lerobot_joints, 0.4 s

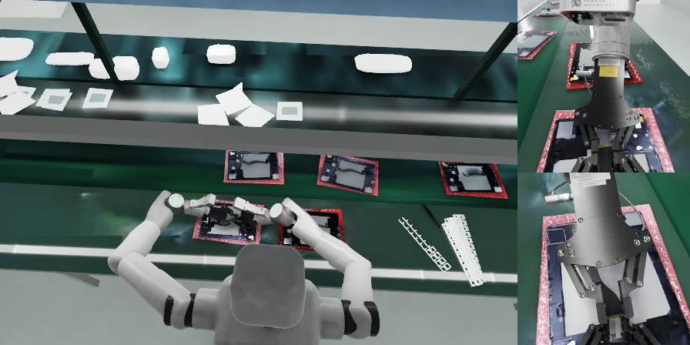R joints 40 16 -63 -84 21 39 31, 403 125 26, 14 70 -70, 98 -20 -1, 14. L joints -52 52 82 -66 -56 -23 -68, 403 140 59, -5 -94 -34, -100 5 0, 17. Camera -88 35 1317, 50 1 -87, 5 -100 2
{"right_j1.pos": 39.8, "right_j2.pos": 15.9, "right_j3.pos": -63.4, "right_j4.pos": -83.6, "right_j5.pos": 21.0, "right_j6.pos": 39.5, "right_j7.pos": 31.0, "right_grip.pos": 20, "left_j1.pos": -52.0, "left_j2.pos": 52.5, "left_j3.pos": 81.6, "left_j4.pos": -65.7, "left_j5.pos": -55.8, "left_j6.pos": -23.3, "left_j7.pos": -67.8, "left_grip.pos": 24}

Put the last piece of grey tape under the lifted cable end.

{"right_j1.pos": 39.9, "right_j2.pos": 16.2, "right_j3.pos": -63.3, "right_j4.pos": -84.3, "right_j5.pos": 21.2, "right_j6.pos": 39.9, "right_j7.pos": 31.0, "right_grip.pos": 32, "left_j1.pos": -52.0, "left_j2.pos": 52.5, "left_j3.pos": 81.6, "left_j4.pos": -65.7, "left_j5.pos": -55.8, "left_j6.pos": -23.3, "left_j7.pos": -67.8, "left_grip.pos": 20}
